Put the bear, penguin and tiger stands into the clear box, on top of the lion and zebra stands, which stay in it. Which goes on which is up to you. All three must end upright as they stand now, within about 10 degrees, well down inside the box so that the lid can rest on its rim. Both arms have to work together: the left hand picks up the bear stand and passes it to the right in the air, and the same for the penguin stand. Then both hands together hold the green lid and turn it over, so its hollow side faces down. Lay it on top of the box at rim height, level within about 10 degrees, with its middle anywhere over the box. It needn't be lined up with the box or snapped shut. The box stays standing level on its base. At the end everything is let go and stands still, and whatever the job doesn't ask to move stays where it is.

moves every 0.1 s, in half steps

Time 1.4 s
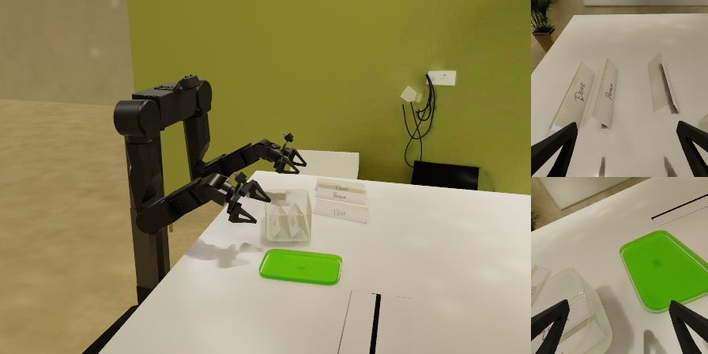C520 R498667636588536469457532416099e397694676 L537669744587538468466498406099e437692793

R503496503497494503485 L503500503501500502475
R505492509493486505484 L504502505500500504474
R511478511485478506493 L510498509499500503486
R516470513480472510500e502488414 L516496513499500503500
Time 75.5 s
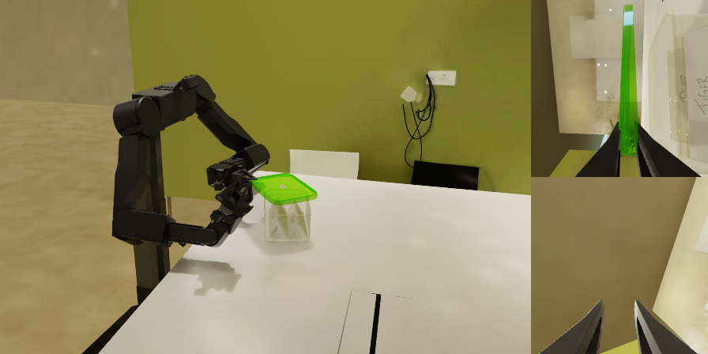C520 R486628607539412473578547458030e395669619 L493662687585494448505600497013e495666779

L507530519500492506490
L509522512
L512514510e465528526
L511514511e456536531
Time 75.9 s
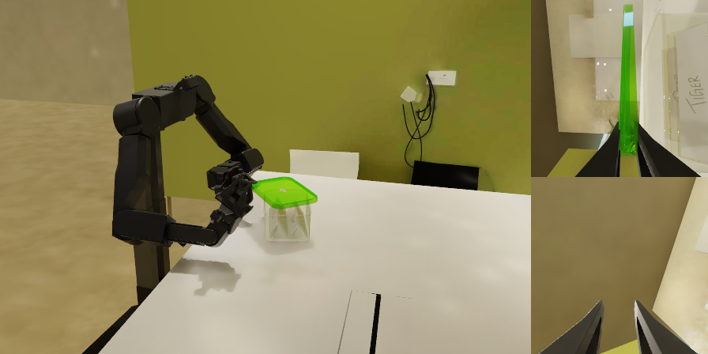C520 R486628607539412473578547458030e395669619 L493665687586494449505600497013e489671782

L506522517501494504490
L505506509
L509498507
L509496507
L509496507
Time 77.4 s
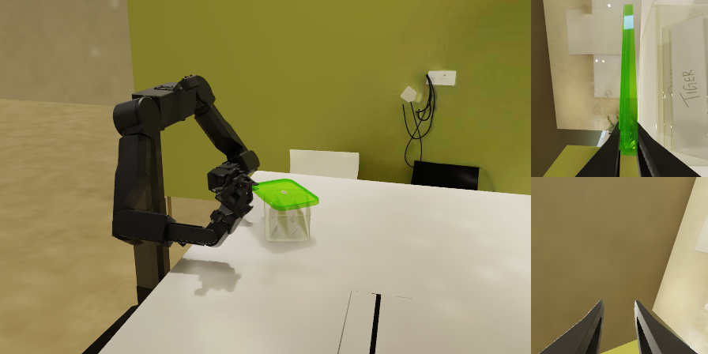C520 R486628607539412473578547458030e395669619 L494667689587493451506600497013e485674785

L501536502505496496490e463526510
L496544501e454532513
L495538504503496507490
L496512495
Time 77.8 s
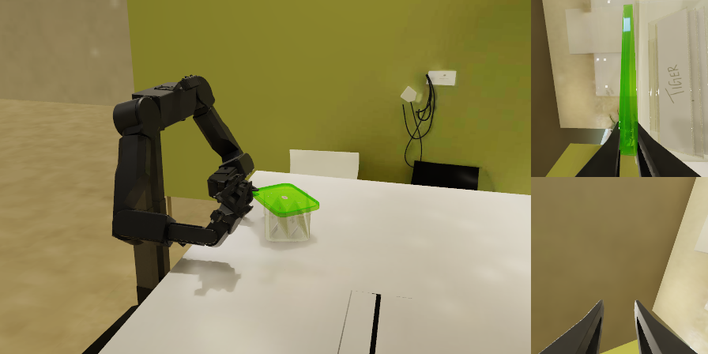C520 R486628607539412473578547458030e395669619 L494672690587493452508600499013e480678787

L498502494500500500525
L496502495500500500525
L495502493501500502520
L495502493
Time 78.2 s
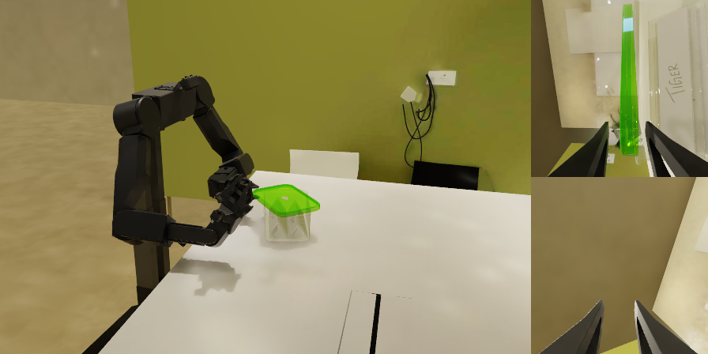C520 R486628607539412473578547458030e395669619 L494672690587493452508600500036e480678787

L496502495
L496500495
L496500495
L482500503
L468500512
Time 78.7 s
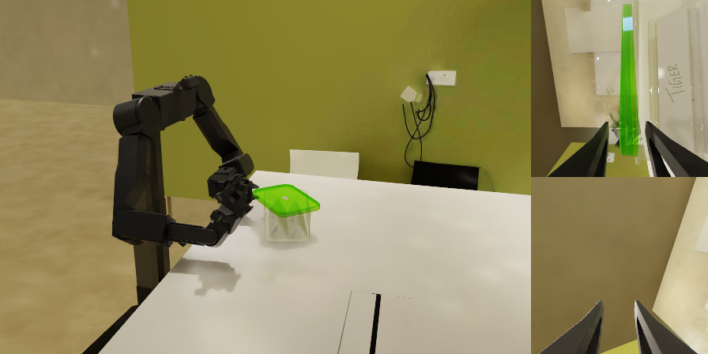C520 R486628607539412473578547458030e395669619 L494673690588493453508600500036e479678787

L453502522
L445500525e444530527
L452498525e439530531
L467502525498498505500
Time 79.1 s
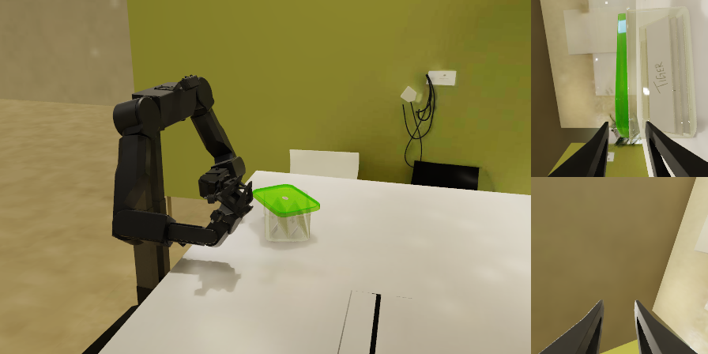C520 R486628607539412473578547458030e395669619 L485674693588494452507600501036e471682790

L479490518
L482490515
L480494514e462514518
L478498515e455516521
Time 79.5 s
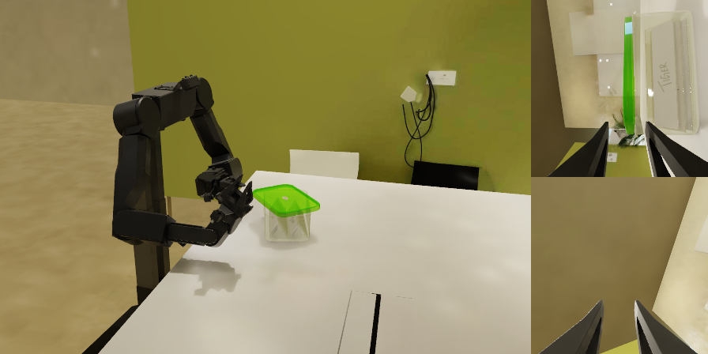C520 R486628607539412473578547458030e395669619 L482673695587492452509600500036e468684792

L480504520498498507500
L486490514
L488488513
L487494511e473508514
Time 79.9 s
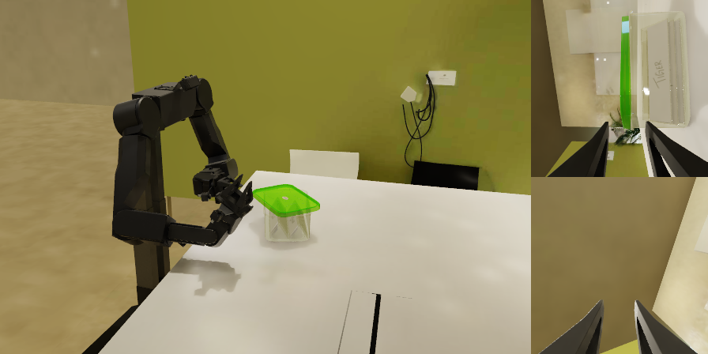C520 R486628607539412473578547458030e395669619 L479673696587493452508600500036e463685793

L491496510e475508514
L496500512
L500492506
L500490506
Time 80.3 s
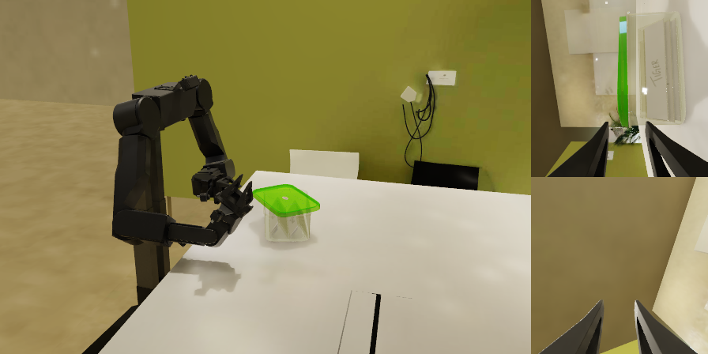C520 R486628607539412473578547458030e395669619 L479674697588494452507600500036e461686795

L500490506
L500494504
hold
hold
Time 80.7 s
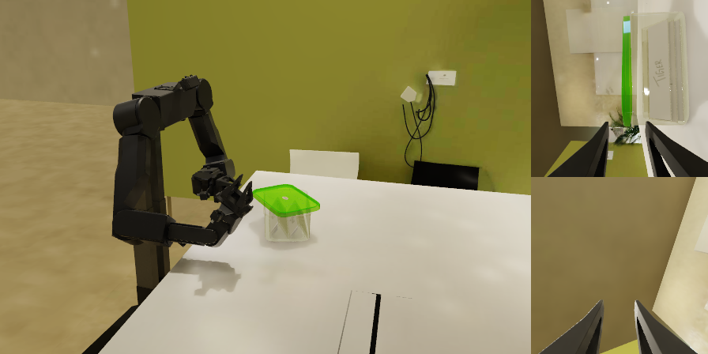C520 R486628607539412473578547458030e395669619 L479673697587493452507600499036e461686795

hold
hold
hold
hold
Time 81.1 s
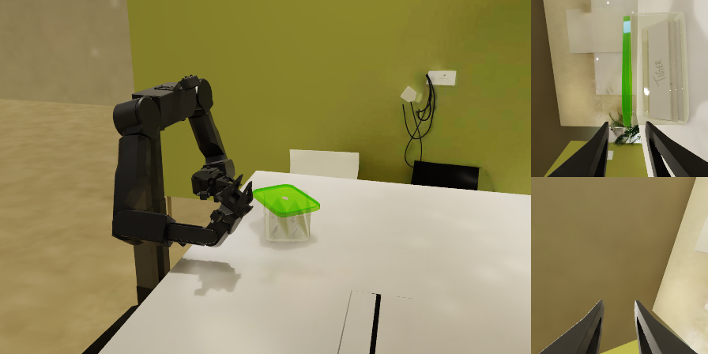C520 R486628607539412473578547458030e395669619 L478673697587493452507600499036e461686795

hold
hold
hold
hold
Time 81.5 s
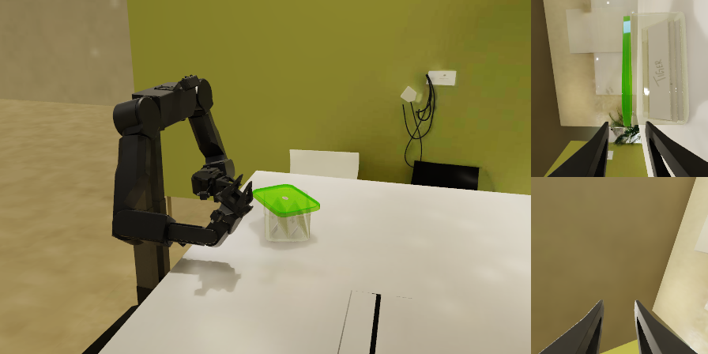C520 R486628607539412473578547458030e395669619 L478673697587493452507600499036e461686795

hold
hold
hold
hold
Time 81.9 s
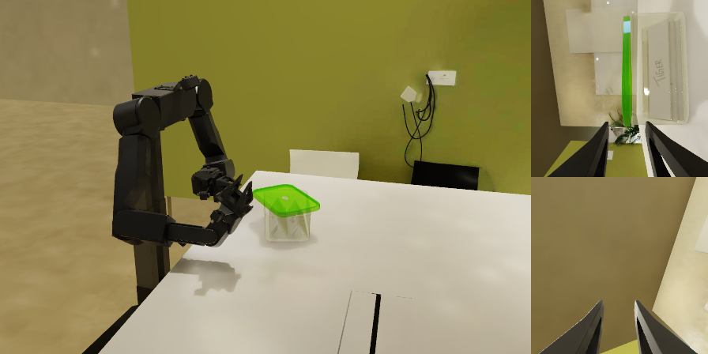C520 R486628607539412473578547458030e395669619 L478673697587493452507600499036e461686795

done
